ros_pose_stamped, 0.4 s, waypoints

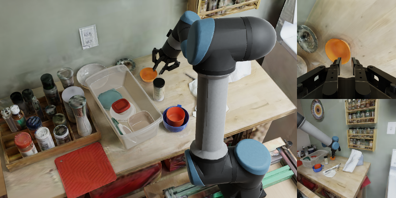R 582 76 78, 10 41 -91, -62 -69 -38, 22. Camera -400 508 1201, 58 -23 -78, -36 -93 0
pose: {position: {x: 0.5825, y: 0.0758, z: 0.0777}, orientation: {x: -0.918, y: 0.333, z: 0.023, w: 0.213}}
gripper: {position: 0.0224}

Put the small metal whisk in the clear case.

pose: {position: {x: 0.5842, y: 0.0745, z: 0.0812}, orientation: {x: -0.918, y: 0.333, z: 0.020, w: 0.213}}
gripper: {position: 0.0225}
